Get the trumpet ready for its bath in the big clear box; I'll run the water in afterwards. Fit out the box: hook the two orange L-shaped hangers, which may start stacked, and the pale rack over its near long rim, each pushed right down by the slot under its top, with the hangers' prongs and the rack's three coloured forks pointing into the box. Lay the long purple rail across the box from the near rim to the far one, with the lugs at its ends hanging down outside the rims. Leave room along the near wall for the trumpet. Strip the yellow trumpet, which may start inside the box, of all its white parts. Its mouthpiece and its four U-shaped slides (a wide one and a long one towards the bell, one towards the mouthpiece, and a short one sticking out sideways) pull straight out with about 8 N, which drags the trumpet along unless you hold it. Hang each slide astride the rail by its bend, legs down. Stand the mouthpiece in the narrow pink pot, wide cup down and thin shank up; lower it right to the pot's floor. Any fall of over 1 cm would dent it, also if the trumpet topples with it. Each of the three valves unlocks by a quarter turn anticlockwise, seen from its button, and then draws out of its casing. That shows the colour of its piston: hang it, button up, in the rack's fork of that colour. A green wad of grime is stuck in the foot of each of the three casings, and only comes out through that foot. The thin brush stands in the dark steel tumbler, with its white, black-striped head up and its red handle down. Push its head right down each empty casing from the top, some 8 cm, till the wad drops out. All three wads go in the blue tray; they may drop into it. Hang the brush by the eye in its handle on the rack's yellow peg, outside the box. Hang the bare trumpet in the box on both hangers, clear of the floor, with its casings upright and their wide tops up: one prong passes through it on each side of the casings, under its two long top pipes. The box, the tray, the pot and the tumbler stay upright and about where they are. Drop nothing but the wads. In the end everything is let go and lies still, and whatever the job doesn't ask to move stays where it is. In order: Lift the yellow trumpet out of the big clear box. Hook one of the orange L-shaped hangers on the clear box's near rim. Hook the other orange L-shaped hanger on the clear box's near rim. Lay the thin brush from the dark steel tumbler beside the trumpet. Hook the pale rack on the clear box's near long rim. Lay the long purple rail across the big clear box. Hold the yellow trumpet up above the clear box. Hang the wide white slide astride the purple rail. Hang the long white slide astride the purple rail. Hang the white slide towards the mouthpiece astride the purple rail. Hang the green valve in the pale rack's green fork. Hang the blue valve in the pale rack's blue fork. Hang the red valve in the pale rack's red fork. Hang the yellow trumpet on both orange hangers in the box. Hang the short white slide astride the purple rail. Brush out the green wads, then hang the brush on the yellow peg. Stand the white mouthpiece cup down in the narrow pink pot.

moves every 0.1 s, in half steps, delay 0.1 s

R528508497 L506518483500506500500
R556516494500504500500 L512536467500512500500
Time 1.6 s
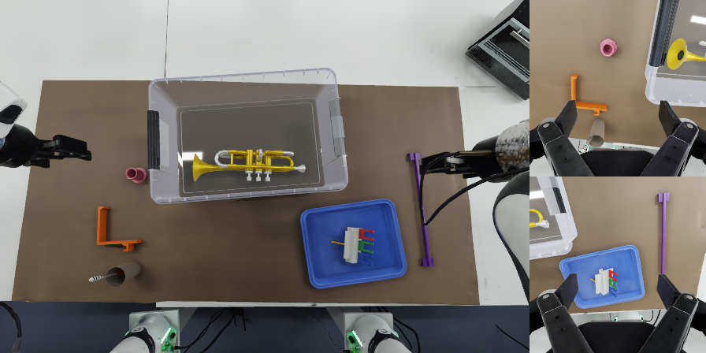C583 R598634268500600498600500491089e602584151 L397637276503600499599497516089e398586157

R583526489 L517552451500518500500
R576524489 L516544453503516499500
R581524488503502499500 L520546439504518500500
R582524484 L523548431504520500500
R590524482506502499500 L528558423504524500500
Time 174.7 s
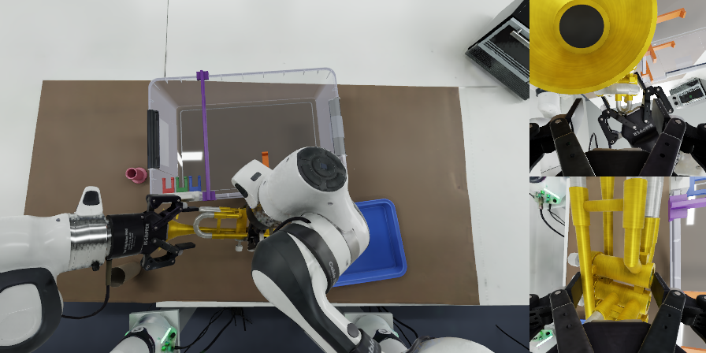C583 R491659240467590473495527596077e587589162 L467639240571570505512481597076e394585119

L501502506
L503502507
L503502507
L501502506
L501502506
L501502506
L501502506
L501502506
L501502506
L501502506
L501500506
L502498504
L502496504
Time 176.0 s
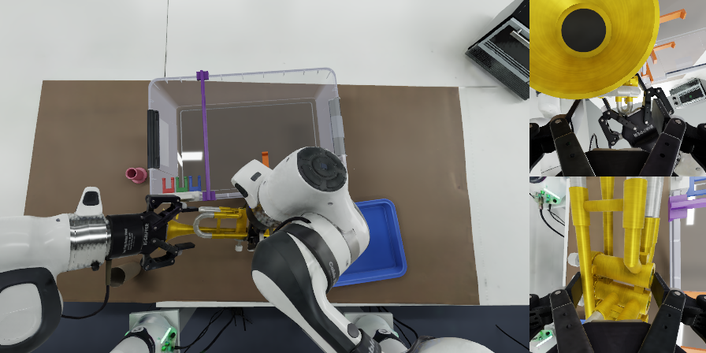C583 R491659240467590473495526596077e587589162 L466640240571570505512481597076e394585119

L501496503
hold
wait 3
L511508498
L519514496502500501500
L527518496
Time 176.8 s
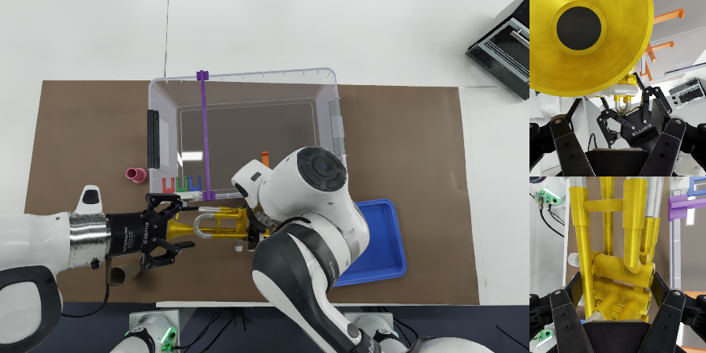C583 R491659240467590473495526596077e587589162 L467639240571570505512481597076e394584119

L527520496
L521520497
L517522496
L512522496
L512522496
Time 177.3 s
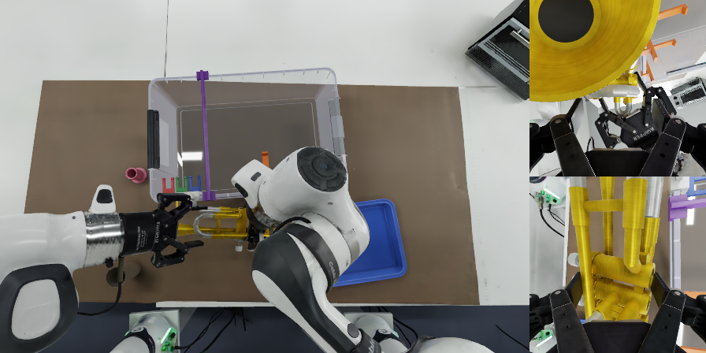C583 R491659240467590473495526596077e587589162 L471641241571570505513480597076e395584121

L512522496
L509518497
L506514494
L503510495
L500508496
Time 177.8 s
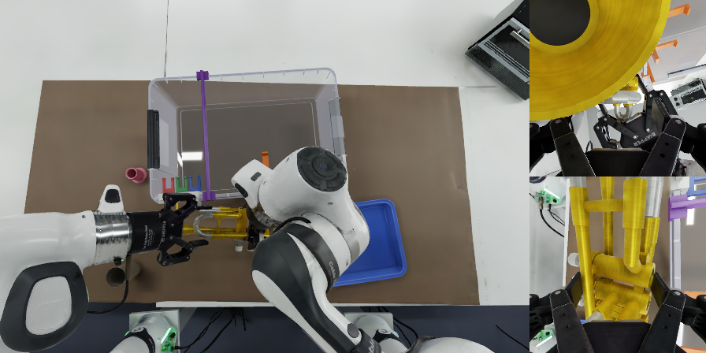C583 R491659240467590473495526596077e587589162 L473643241571570505513481597076e395584122

L499508494
L499508494
L500506493
L500504493
L499500494
L499498494
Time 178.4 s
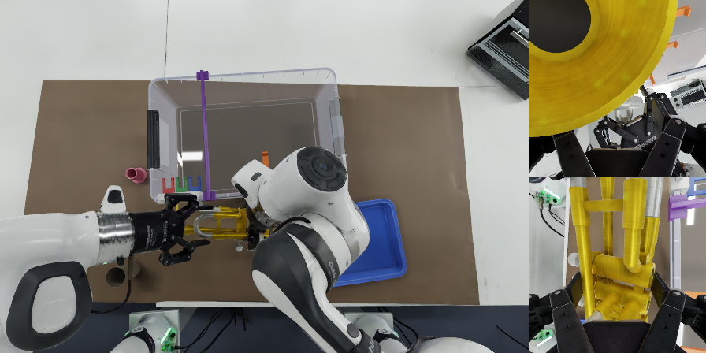C583 R491659240467590473495527596077e587589162 L473645241571570505512480597076e395584122

L498496496
L499496494
L499496494
L499496494
L498496496
L498498496
hold
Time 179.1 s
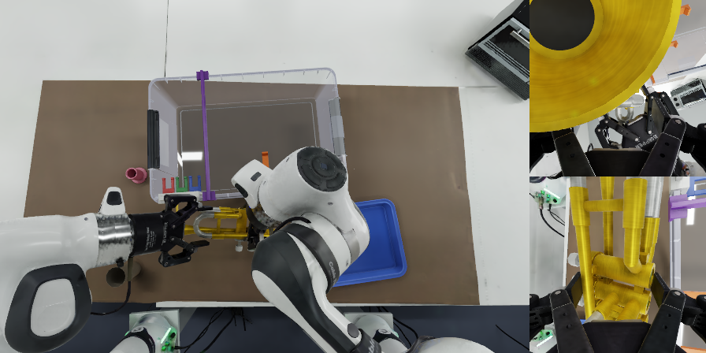C583 R491659240467590473495527596077e587589162 L473644240571570506512480597076e395584121

hold
hold
L499500502500498500460
L501500503500498500460
L499500502500498500460
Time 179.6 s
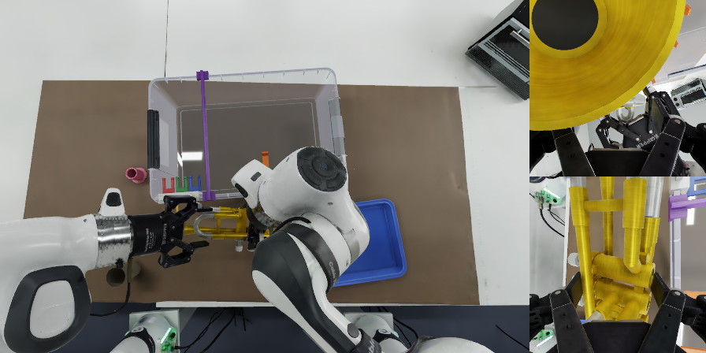C583 R491659240467590473495526596077e587589162 L473644240571570506512480597068e395584120

L500500500500500500460
L500500500499500502460
L500500500499500502460
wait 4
R504504500 L493498503
R511506502 L488496504500498500490
R515508503498498499490 L482492505
R522512502 L477490506
R527514503 L471488508502496501490
R531516503498498496490 L469488508
R531516503 L466486509
R537520505 L462484511
R543522504496498495490 L457484511503494499490
R544524505496498495490 L456484512503494499490
R544522502 L457484508
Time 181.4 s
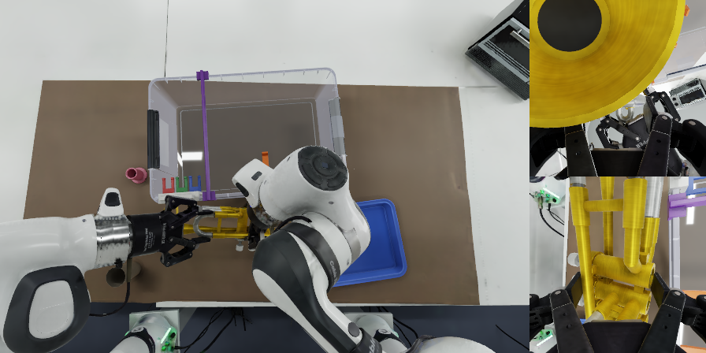C583 R493659240467591473495527596077e587589162 L472644241571570507511479597059e395584120

R534518498498498499490 L467488503502498501490
R520514494 L477494495
R515510491503498502490 L484500492498504503490
R515506491 L485504490497506505490
R515506491504500505490 L484504487495506504490
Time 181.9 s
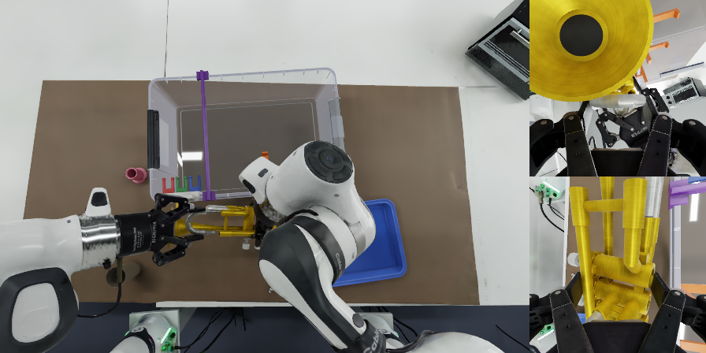C583 R496661241468590472495528596077e588589162 L469642242572569509509478597059e394585119

R515504491 L484502492497506505490
R514504493504502505490 L484502495498504503490
R514502493502504504490 L483500496
R513502491502504504490 L485500497
R513502491502504504490 L485500497
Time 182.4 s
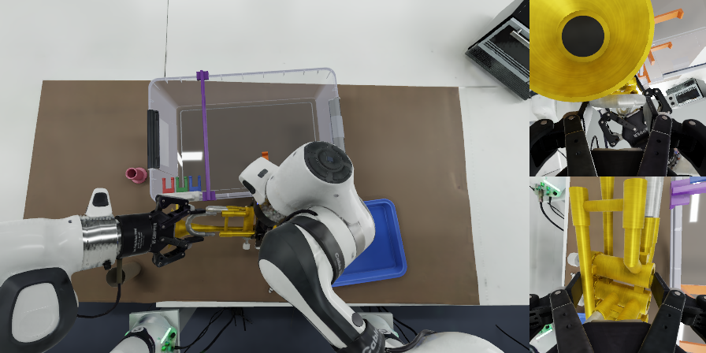C583 R496661241468591472494528596077e588589162 L469642241572569508510479597059e394585119

R514502490 L488498497
R513504487 L491496499
R509506487 L496496500
R504506491
R498504496
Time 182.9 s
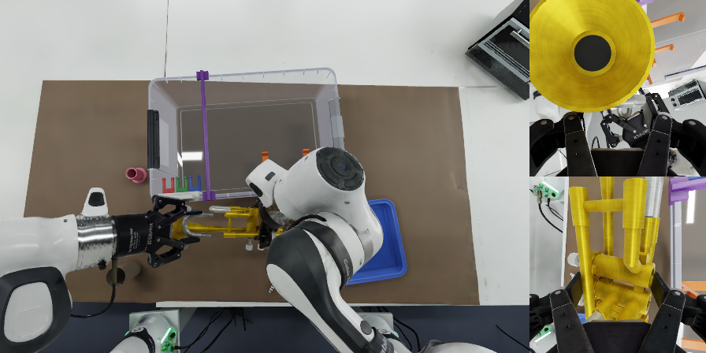C583 R498661240466590473495526596077e589587159 L467642240571570506511480597059e394585119

R494502501
R495500504
R497498505
R497498505
R497498505 L494480520506506506490
R497498505 L487458539511512512490
R497498505 L479438558516516515490
